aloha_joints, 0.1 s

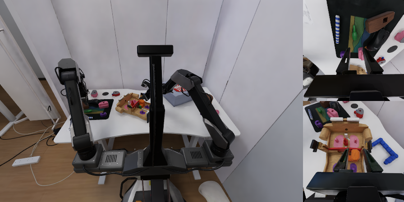R joints 39 136 -84 -20 13 -16, 429 73 109, 43 71 -55, 86 -51 0, 41. L joints 22 127 -97 49 -4 -79, 380 474 99, 8 1 -100, 98 19 8, 35. Camera -367 25 673, 79 -2 -61, -3 -100 0
[0.390, 2.214, -1.691, 0.862, -0.076, -1.380, 0.38, 0.679, 2.376, -1.472, -0.354, 0.235, -0.282, 0.44]

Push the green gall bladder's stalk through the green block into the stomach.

[0.398, 2.328, -1.777, 0.905, -0.067, -1.467, 0.39, 0.678, 2.379, -1.463, -0.362, 0.235, -0.282, 0.43]
